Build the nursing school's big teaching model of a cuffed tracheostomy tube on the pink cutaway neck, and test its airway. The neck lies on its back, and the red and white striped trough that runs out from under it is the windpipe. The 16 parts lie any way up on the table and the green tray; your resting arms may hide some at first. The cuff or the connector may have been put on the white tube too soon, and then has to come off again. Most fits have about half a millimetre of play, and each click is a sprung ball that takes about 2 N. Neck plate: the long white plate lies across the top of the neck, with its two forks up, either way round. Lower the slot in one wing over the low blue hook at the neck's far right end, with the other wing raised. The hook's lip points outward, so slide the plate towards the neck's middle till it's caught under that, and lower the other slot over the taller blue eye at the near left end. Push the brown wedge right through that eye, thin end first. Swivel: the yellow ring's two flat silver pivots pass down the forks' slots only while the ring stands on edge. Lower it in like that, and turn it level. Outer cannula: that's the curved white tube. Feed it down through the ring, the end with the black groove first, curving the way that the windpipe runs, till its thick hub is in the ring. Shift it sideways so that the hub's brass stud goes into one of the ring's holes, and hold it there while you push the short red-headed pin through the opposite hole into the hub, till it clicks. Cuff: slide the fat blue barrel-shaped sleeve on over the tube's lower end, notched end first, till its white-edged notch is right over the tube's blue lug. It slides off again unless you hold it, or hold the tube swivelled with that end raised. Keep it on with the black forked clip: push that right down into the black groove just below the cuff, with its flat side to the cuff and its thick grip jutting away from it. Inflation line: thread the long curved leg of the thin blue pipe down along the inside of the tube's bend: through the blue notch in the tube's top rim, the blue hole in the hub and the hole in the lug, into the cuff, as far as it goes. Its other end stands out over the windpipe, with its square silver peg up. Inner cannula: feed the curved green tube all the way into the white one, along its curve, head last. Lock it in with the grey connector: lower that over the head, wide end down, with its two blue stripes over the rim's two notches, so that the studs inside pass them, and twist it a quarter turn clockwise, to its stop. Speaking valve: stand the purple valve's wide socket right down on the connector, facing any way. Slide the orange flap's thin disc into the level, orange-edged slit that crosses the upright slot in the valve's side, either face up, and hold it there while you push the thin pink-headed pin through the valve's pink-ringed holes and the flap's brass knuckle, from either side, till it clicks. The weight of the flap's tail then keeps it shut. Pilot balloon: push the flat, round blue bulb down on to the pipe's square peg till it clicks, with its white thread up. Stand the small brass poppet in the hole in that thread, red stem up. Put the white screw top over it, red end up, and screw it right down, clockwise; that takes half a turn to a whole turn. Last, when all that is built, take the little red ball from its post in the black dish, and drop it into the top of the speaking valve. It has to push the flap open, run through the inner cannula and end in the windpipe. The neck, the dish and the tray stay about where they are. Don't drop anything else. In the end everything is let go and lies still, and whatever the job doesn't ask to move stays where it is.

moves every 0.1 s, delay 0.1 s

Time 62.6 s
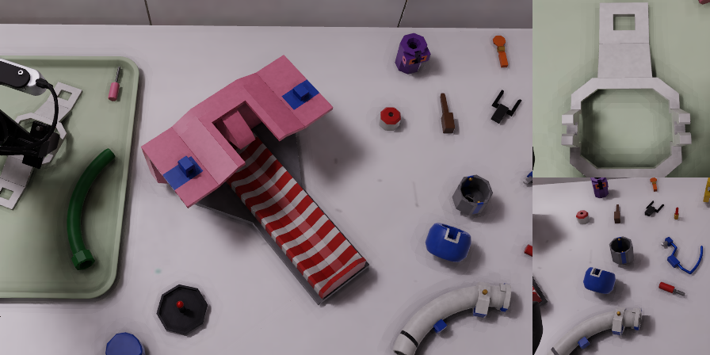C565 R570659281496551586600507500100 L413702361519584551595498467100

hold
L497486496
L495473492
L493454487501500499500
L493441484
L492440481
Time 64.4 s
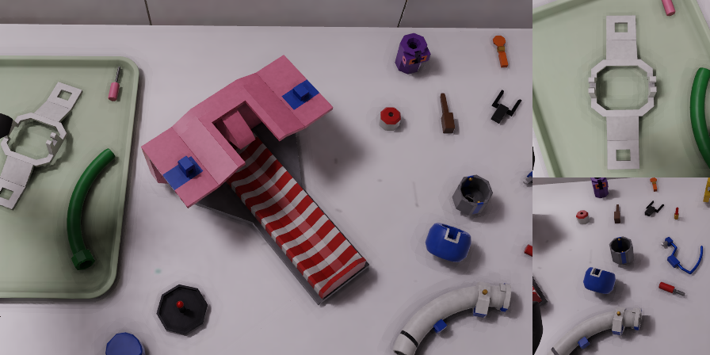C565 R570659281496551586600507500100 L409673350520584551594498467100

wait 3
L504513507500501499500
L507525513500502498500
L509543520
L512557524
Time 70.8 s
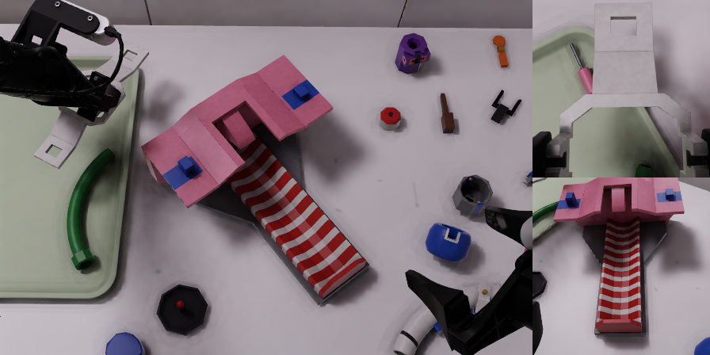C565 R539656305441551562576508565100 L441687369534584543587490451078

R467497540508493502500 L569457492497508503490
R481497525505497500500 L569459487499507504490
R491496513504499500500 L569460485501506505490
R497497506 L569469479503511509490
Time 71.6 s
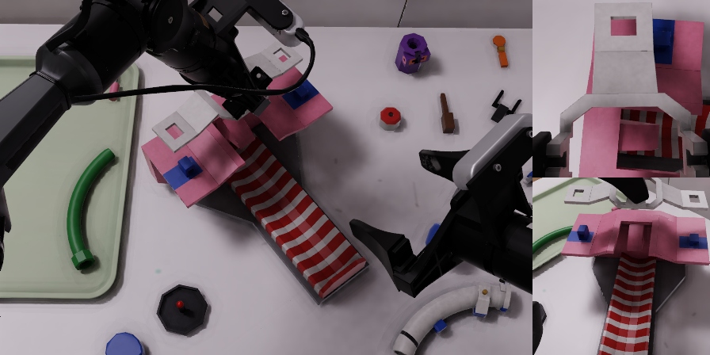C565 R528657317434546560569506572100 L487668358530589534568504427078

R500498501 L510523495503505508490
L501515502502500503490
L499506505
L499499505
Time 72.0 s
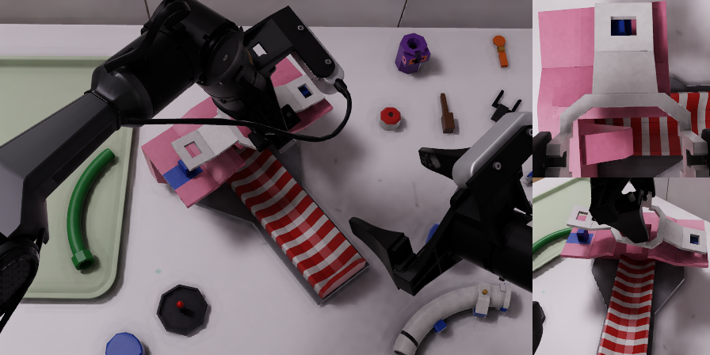C565 R528656317434546560569505572100 L492675354524592531560511421078

L499497505
L499497505
L499497505
L499497504
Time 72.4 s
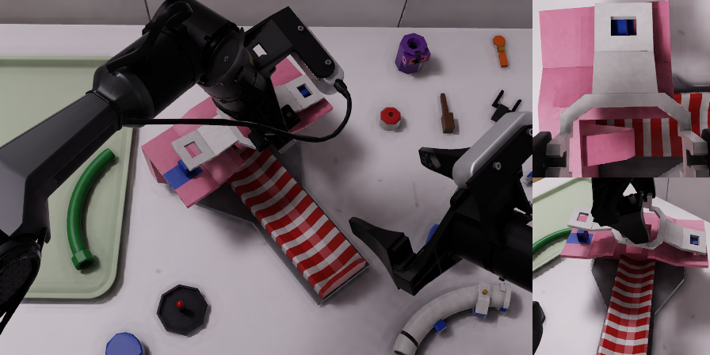C565 R528656317434546560569505572100 L492675354524592532561511421078

L500497502
L500498501
L500498501
L500498501
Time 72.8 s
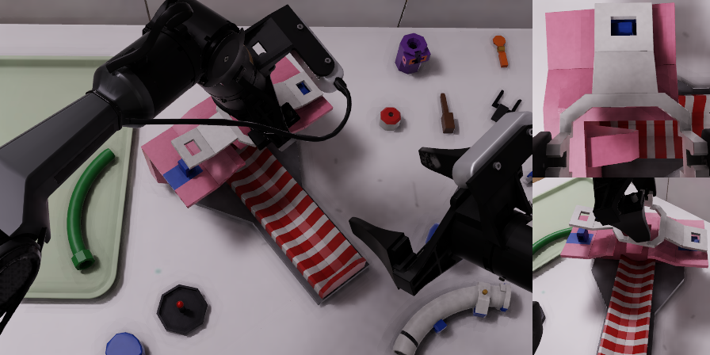C565 R528656317434546560569505572100 L492675355524591533561512422078

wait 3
L500499501501500499490
hold
L500501501
L499503499
L498504498
L498504498
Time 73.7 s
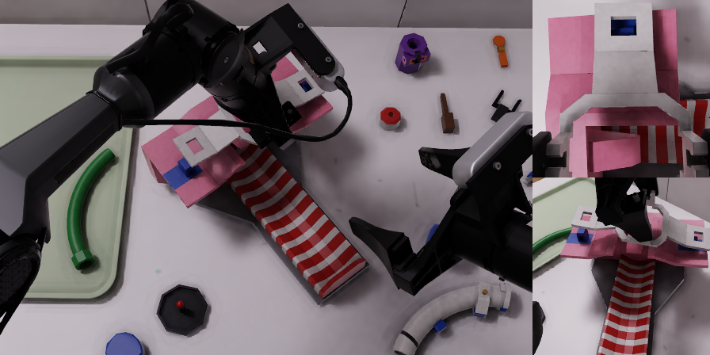C565 R528656317434546560569505572100 L492676355524591534561513422078

L497503499
L496501499
L496501499
L495501499
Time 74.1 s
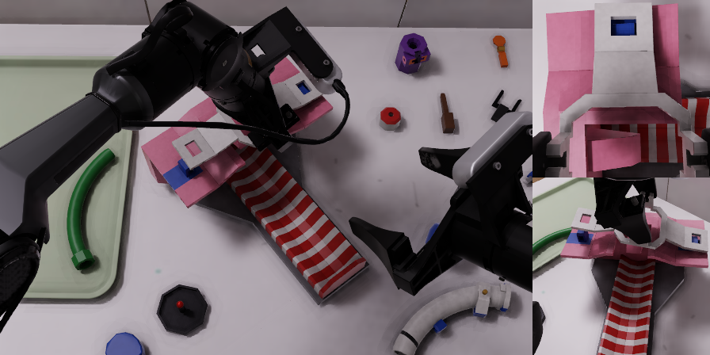C565 R528656317434546560569505572100 L492676355524591534561513422078

L495501499
L495501499
L494501499
L494501499
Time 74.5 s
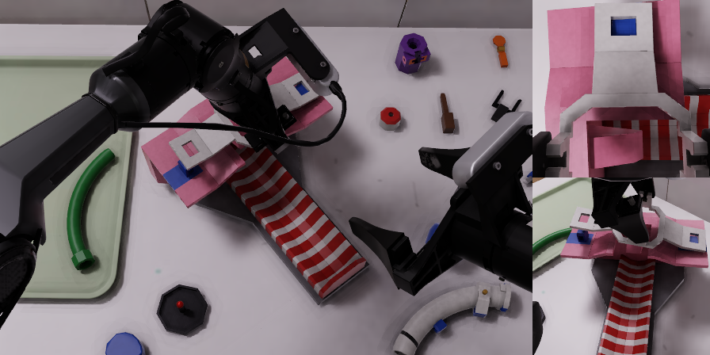C565 R528656317434546560569505572100 L491677355524591534561513422078

L494502499499500498490
L494502499498500498490
L494503499498499497490
L494503499498499497490
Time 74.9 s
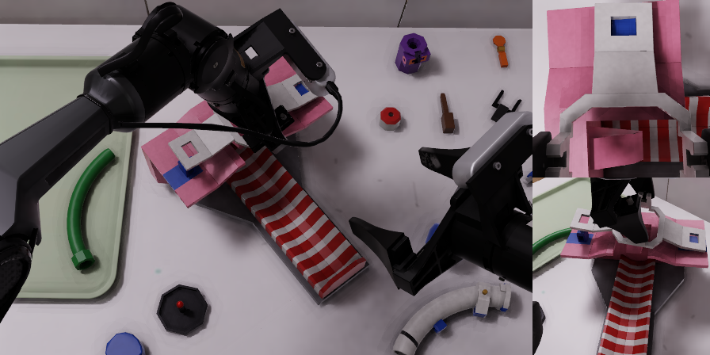C565 R528656317434546560569505572100 L491677355526590534561512421078

L495504500497499497490
L495505500496499497490
L496506500495499497490
L496507500495499496490
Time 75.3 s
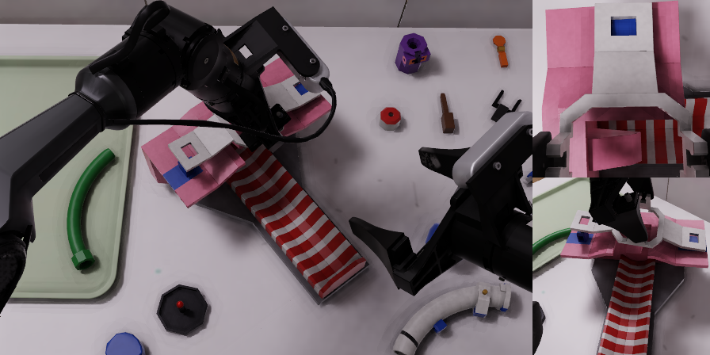C565 R528656317434546560569505572100 L490677355530590532562508422078

L496507500495499496490
L497507499495499497490
L498507499495499498490
L498507499495499498490
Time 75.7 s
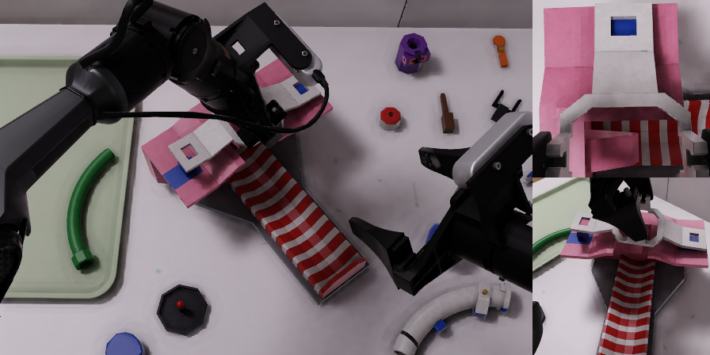C565 R528656317434546560569505572100 L490677355533589530562502422078

L498507499496500498490
L498506499497500499490
L498505499
L498505499
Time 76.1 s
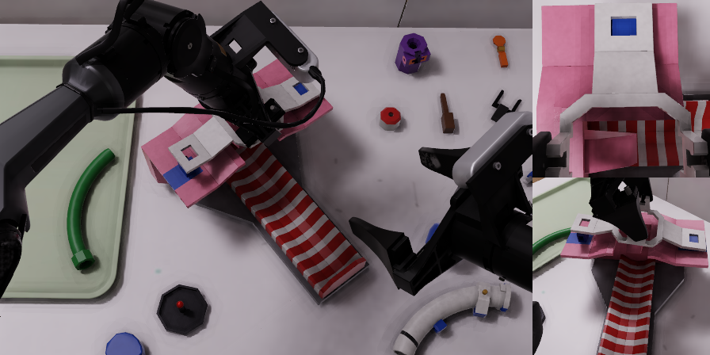C565 R528656317434546560569505572100 L490678356535589528563500422078

L498505499
L499505499
L499504499
L499503499
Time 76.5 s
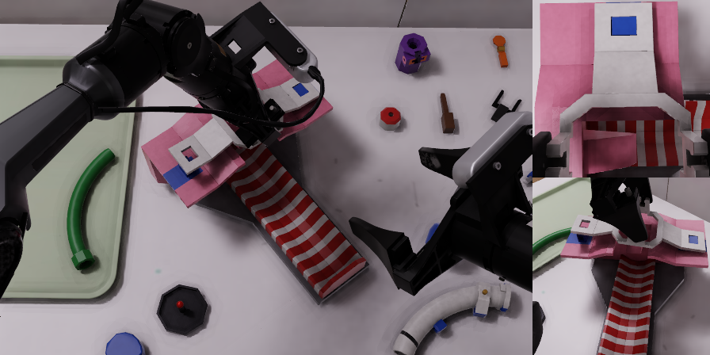C565 R528656317434546560569505572100 L490678355535590527563499422078

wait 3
L499500499
L499499499501500499490
L498499499
L497500498
L497499498
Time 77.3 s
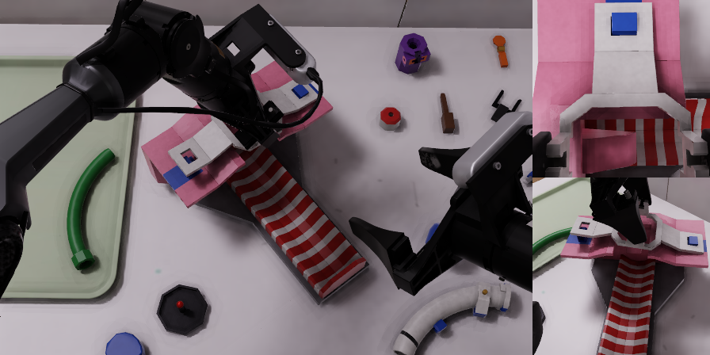C565 R528656317434546560569505572100 L489679355535590527563498422078

L497499497
L498499498
L499498498
L499498499
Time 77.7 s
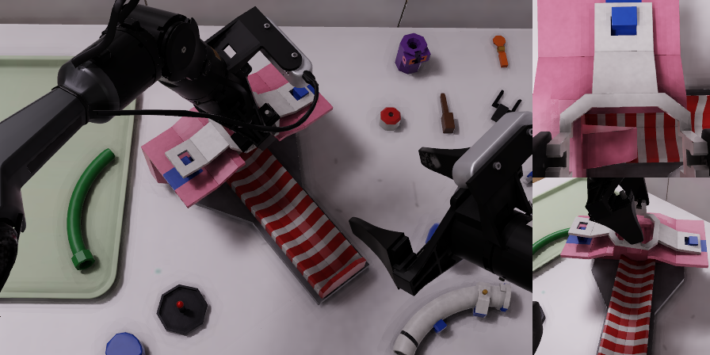C565 R528656317434546560569505572100 L489679355536589527563498422078

hold
hold
L500498499
hold
hold
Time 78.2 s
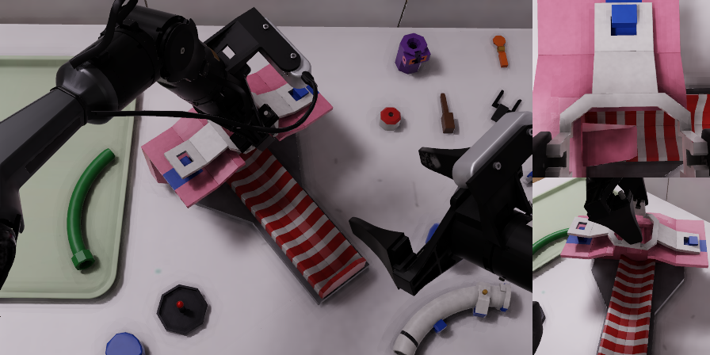C565 R528656317434546560569505572100 L488679355536589527563498422078

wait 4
L500499499
L501500498
L500500499501500499490
L499502500502500498490
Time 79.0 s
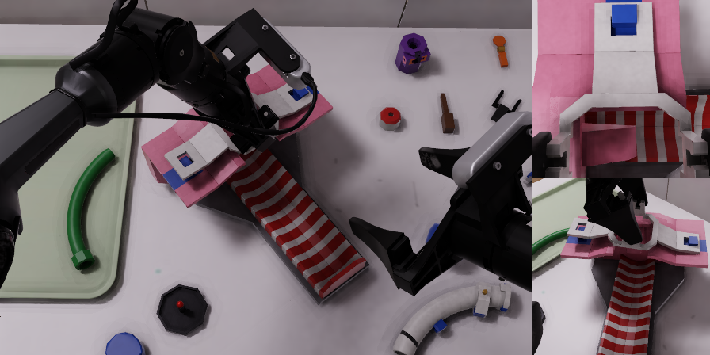C565 R528656317434546560569505572100 L488680354536589528563498423078

L499503500502500497490
L499503500502501497490
L499503500502501497490
L499504500503501497490
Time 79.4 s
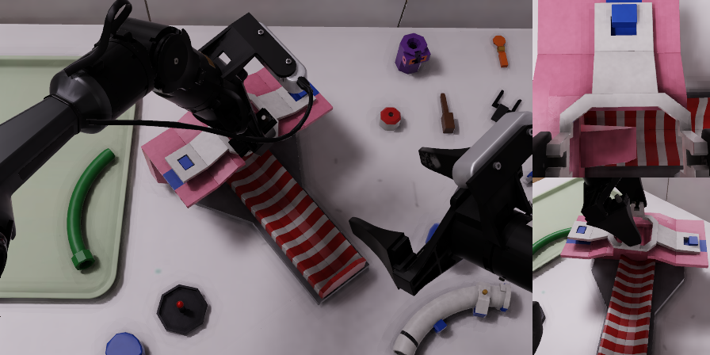C565 R528656317434546560569505572100 L488680354538587530563498423078

L500504500503500496490
L500504500502500497490
L499504501502501497490
L499504500502501497490
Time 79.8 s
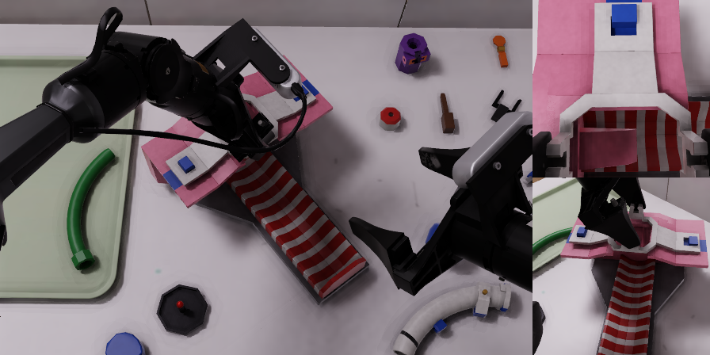C565 R528656317434546560569505572100 L488681354541585532563498423078

L500503501502500497490
L500503501
hold
hold
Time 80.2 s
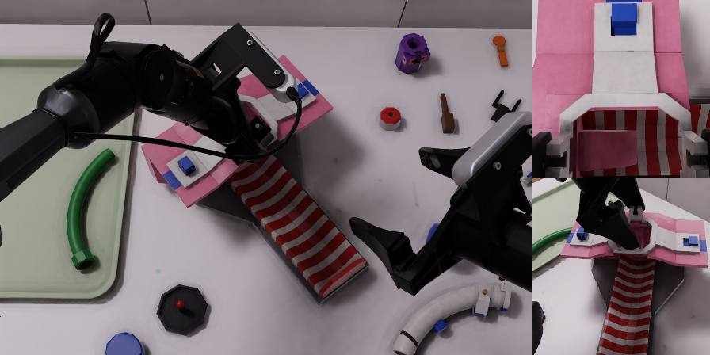C565 R528656317434546560569505572100 L488682354543584534563498423078

hold
hold
L500500501500500500514
L500499500500500500509
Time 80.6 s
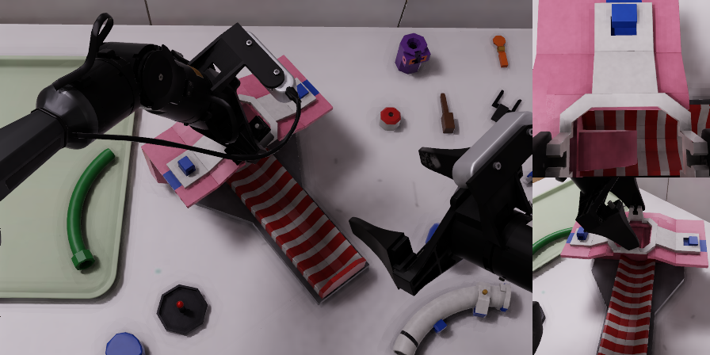C565 R528656317434546560569505572100 L488682354544583534563498423079

L498496499
L496493497
L494487494
L494484492
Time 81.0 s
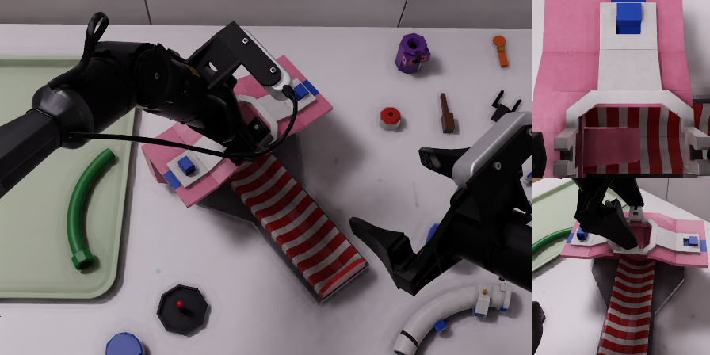C565 R528656317434546560569505572100 L487681354544583534564498423087

L496488493
L498495495
L499499497
L499500497
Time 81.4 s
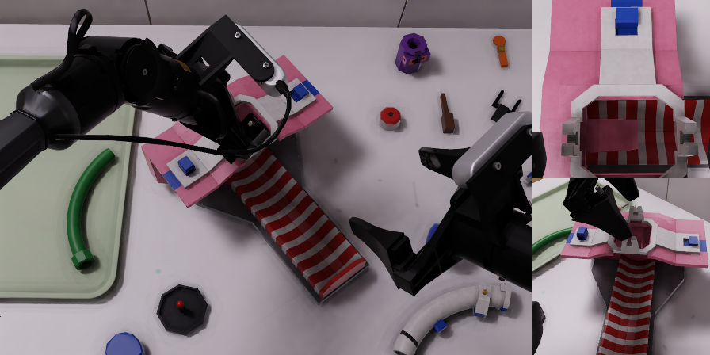C565 R528656317434546560569505572100 L485677353544583535564498423087

L499500497
L499500498
hold
hold
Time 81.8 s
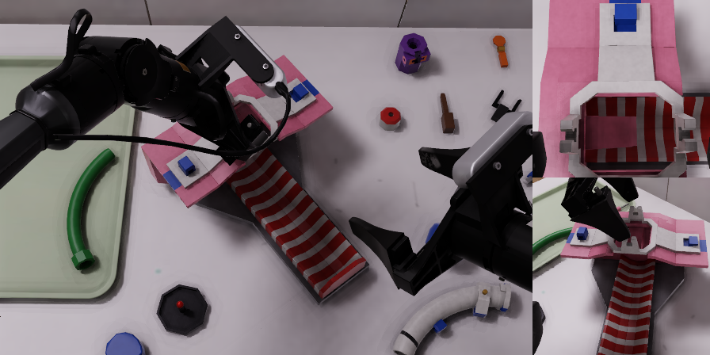C565 R528656317434546560569505572100 L485678352544583534563498423087

hold
hold
hold
R505512513493503497500 L491493492499501498500
R510523526485507494500 L481487484498502495500
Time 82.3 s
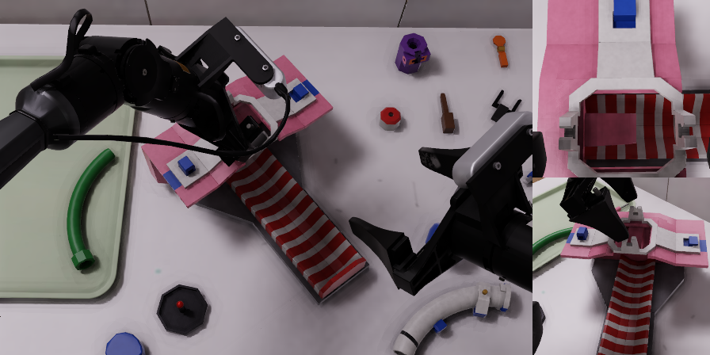C565 R528656318434546560569505572100 L485677352544583534563498423087

R517537540477512491484 L469479474498504491500
R522549547472514490484 L464474467498505487500
R528555551472517489460 L462468461501506484500
R531556551473519488462 L463465458505506482500
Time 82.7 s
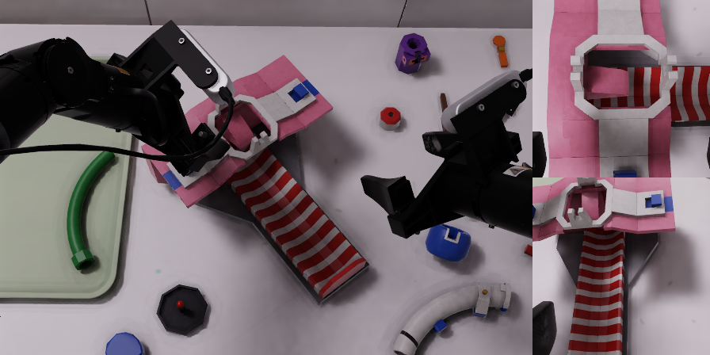C565 R533667331447566554579514560077 L473670344553579531561490421087

R535556551476520488460 L469465460509505481500
R538556550478521487474 L474466464512504482500
R540556548481522487488 L482472472513502485500
R541555547484523486500 L487477478513501487500
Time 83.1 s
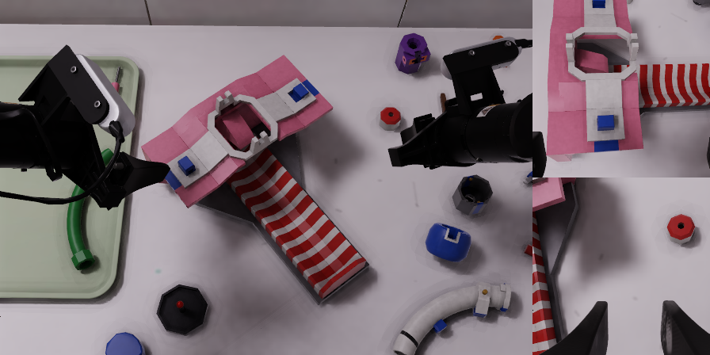C565 R543684348468585543592516536027 L461658332568564537557487418087

R540552543488522487500 L494486487508501492500
R539548540491521488500 L500493493504501495500
R532539532494517490500 L501498498501501497500
R527531525496514491500
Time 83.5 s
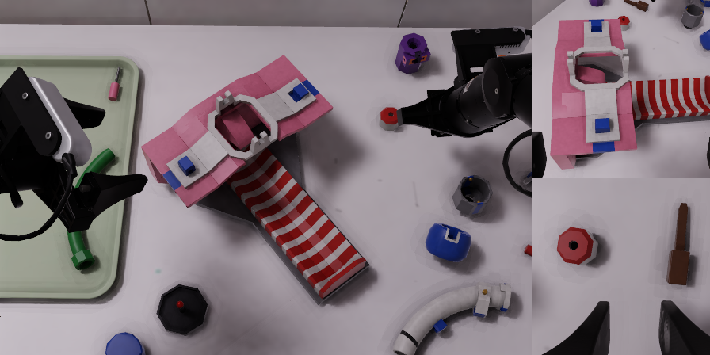C565 R553700363491593536599506512026 L458654327572555542555491417087

R517519513498508495500 L502500499
R510510505499504497500 L502501499
R504504500 L502501500
R503503500
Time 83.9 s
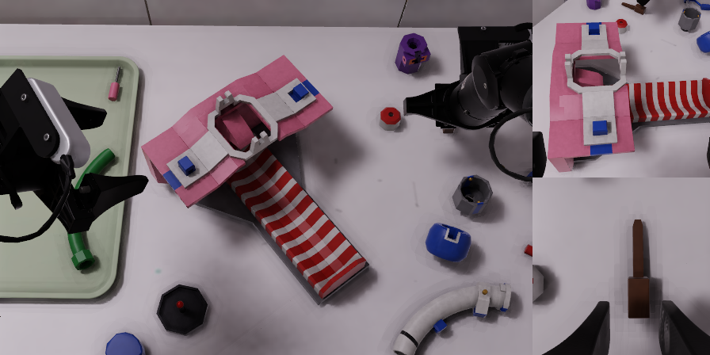C565 R558705367499594535600500502026 L458653327573554542555491417087

R503503500
R502503500
R502502500
R501502500
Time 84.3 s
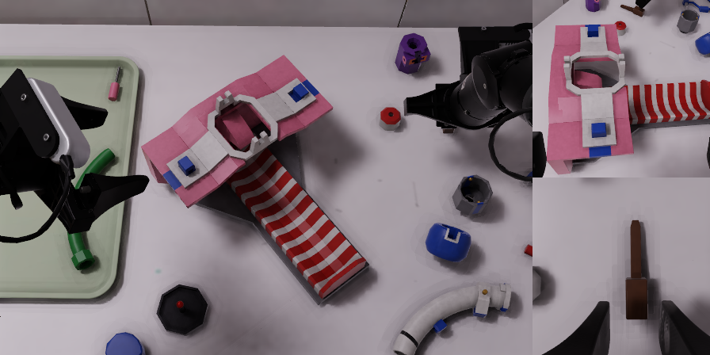C565 R558705368500594535600500502026 L458653327574553542555490417087

hold
hold
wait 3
R500506501
R499512502
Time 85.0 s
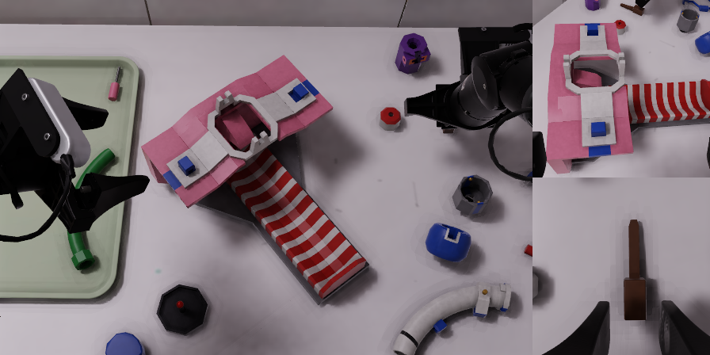C565 R558706368500594534600499502026 L458653327574553542554490417087

R499514503501499500500
R499509504
R498507505
R498507504
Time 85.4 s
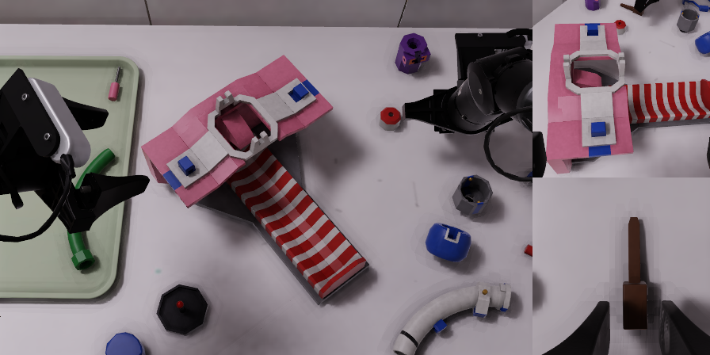C565 R558709368500594534600499503026 L458653327574553542554490417087

R499509504
R499508504
R499506505
R498505506
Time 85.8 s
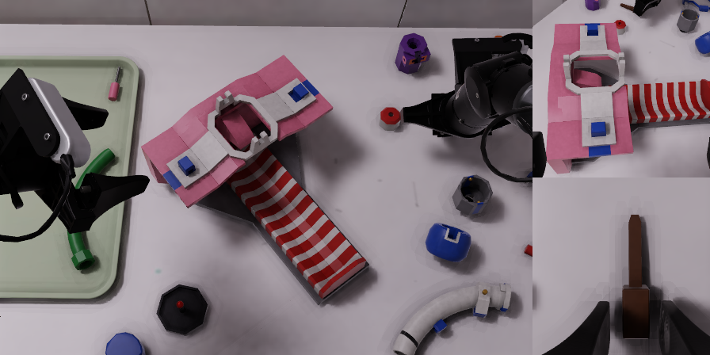C565 R558713368500594533600499503026 L458653327574553542554490417087

R498503506
R498501505
R499499504
R499498504
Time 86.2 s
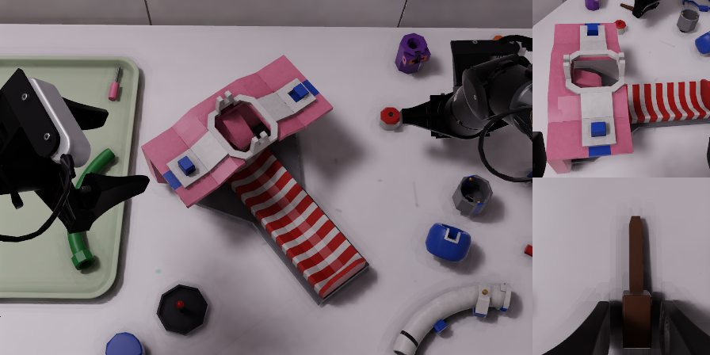C565 R558714369500594533600499503026 L458653327574553542554490417087

R499498504
R499499503
R499499502
hold
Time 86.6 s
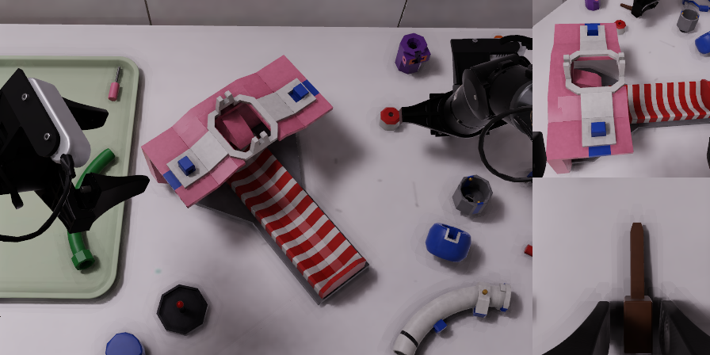C565 R558714369500594534600499503026 L458653327574553542554490417087

hold
hold
R500500500500500500481
R500500500500500500481
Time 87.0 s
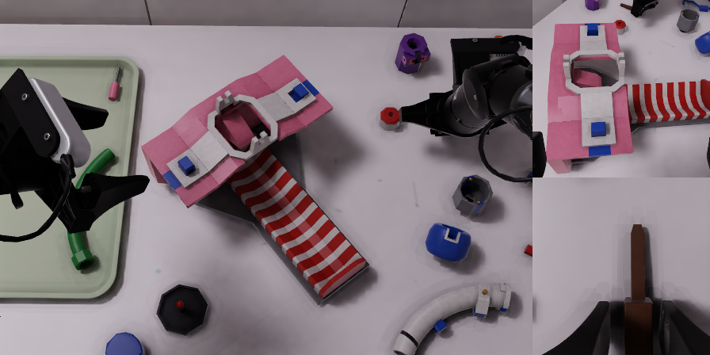C565 R558714370500594535600499503020 L458653327574553542554490417087

R500500500500500500492
R500500500500500500494
R500500500500500500494
R500500500500500500494
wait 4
R495484497 L493495500503500502500
R491468494499500501490 L487491501506500503500
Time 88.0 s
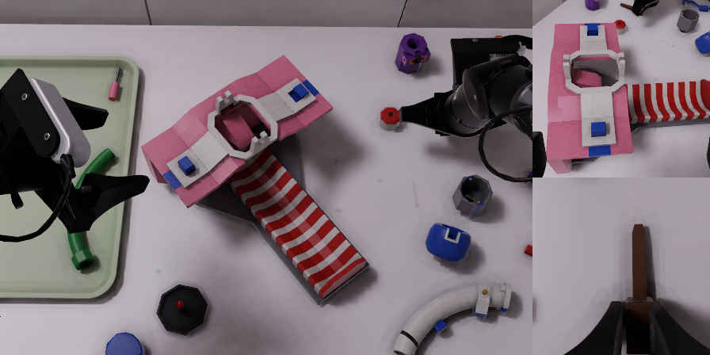C565 R558714370500594535600499503013 L458653327574553542555490417087

R474459480497499500490 L485487501507501504500
R455457467495497499490 L485485500509502504500
R440464453492493499490 L490488499507501503500
R437471444490489498490 L495492499505501503500
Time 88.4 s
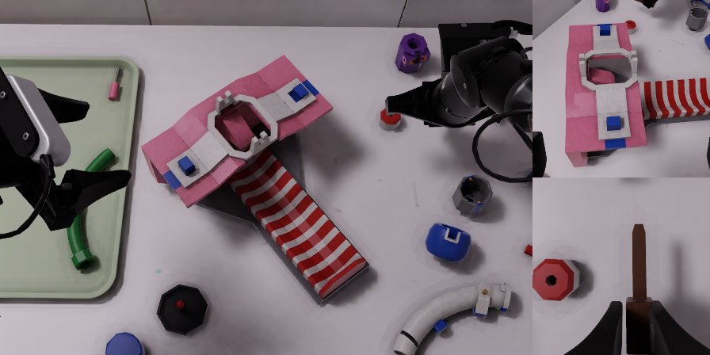C565 R549701365499594534600499505013 L454651328572553545555495417087

R439481437488484496490 L498494499503501502500
R440487434487481495490 L499495499
R442488432488478495490 L500495499
R444486431489476495490 L499495499
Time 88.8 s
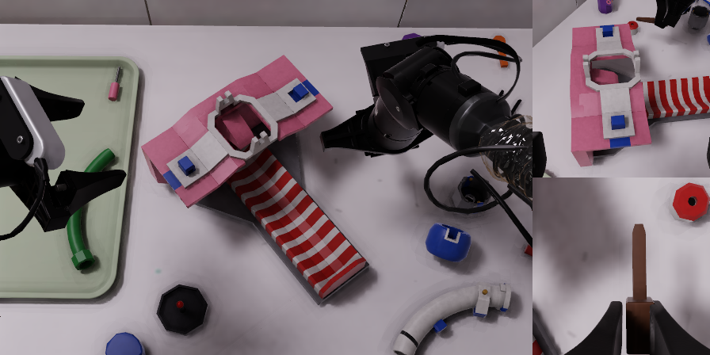C565 R528693349497597525597497524013 L453651328572553545554497416087

R446478433493473497490 L499496499
R448472434495472498490 L500498499
R443469445500476502490
R437469455504480506490
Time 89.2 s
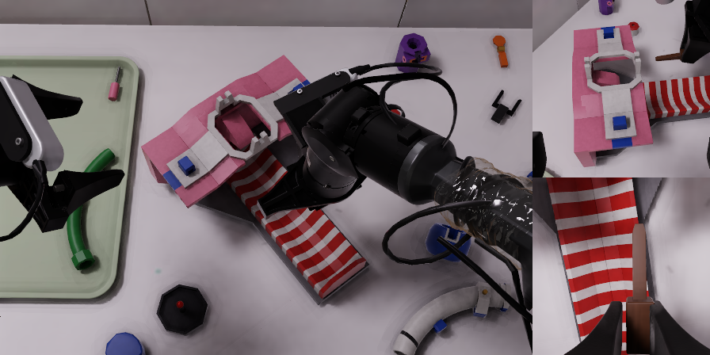C565 R509685330493598518586497552013 L453650328572553546554499416087

R435481478508489510490
R436493496509497512490
R453507510507502510490
R470517515504503506490
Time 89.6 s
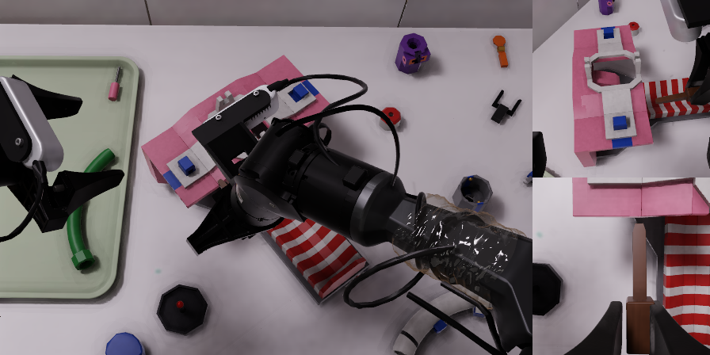C565 R489680323480595525578500562013 L453650328572553546554499416087

R486514510502502502490
R494507505
R498501501
hold
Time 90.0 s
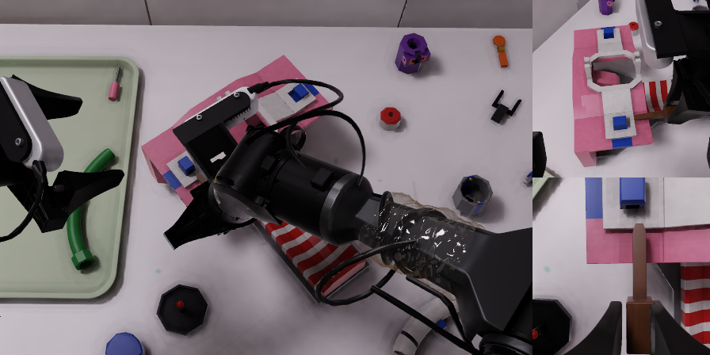C565 R484684326478594528580501560013 L453650328572553546554499416087

hold
hold
R497502500499499500490
R495504500
R494505500499498500490
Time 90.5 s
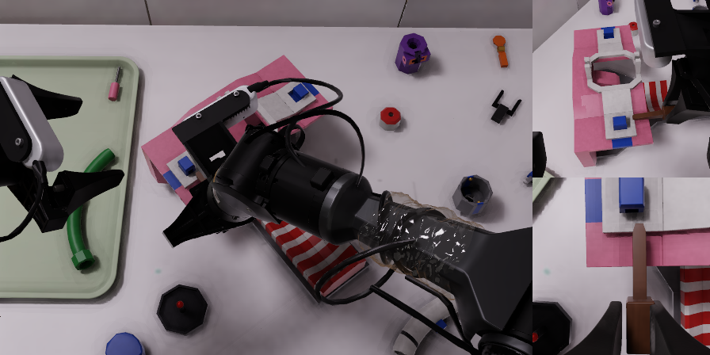C565 R483684327478593528580501560013 L453650328572553546554499416087

R496504499
R498502498
R498501498
R499501498
